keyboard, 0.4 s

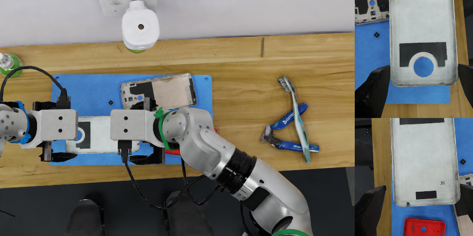R -34 785 106, -56 83 0, -1 0 100, 79. L -144 785 106, 56 83 2, 2 0 -100, 69. Camera 864, 6 98 18, 100 -6 0

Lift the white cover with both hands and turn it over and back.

R> d14 r10 w1 L> d1 r1 x41
